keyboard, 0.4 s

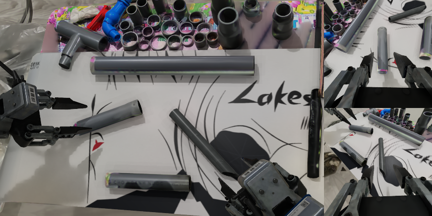R -31 631 138, -48 64 60, 78 -1 63, 44. L -283 651 248, 69 70 18, 26 0 -97, 42. Camera 705, -20 91 36, 98 22 0

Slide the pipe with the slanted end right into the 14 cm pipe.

L> a2 r11
